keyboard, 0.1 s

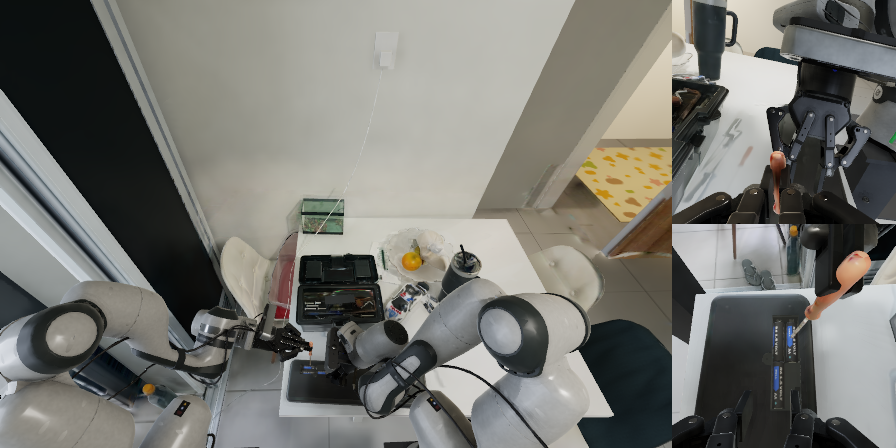R -1 1071 356, -48 88 3, 7 0 100, 36. L -73 998 402, 95 31 -8, -1 -23 -97, 10. Camera 1146, 1 73 69, 100 -2 0

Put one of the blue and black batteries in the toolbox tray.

R> a1 f1 L> f1 l1 x10
